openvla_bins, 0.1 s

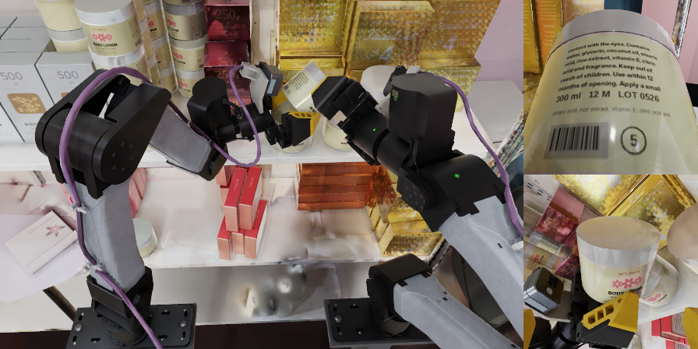R 128 -105 616, -34 -50 80, 66 48 58, 93. L 77 -134 717, 94 -32 15, 33 66 -67, 90. Camera 567, 0 -67 -75

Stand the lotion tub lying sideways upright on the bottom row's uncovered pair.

127 126 129 127 128 127 255 128 129 129 126 127 128 200
